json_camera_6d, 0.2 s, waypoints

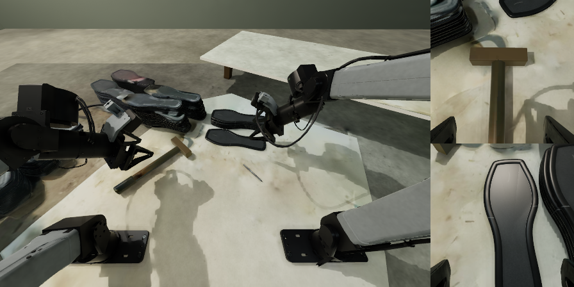R 138 -54 493, -66 30 69, 30 -74 60, 86. L -213 10 407, 49 5 87, 72 55 -43, 69. Camera 463, 0 -61 -79
{"right": {"position": [0.138, -0.054, 0.493], "rotation": [-0.693, -0.599, -0.400, 0.298, -0.744, 0.598], "gripper": 0.086}, "left": {"position": [-0.213, 0.010, 0.407], "rotation": [0.497, -0.836, -0.231, 0.717, 0.546, -0.433], "gripper": 0.069}}

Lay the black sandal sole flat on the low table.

{"right": {"position": [0.133, -0.061, 0.505], "rotation": [-0.677, -0.587, -0.443, 0.255, -0.753, 0.607], "gripper": 0.086}, "left": {"position": [-0.212, 0.007, 0.406], "rotation": [0.501, -0.834, -0.231, 0.716, 0.550, -0.430], "gripper": 0.070}}
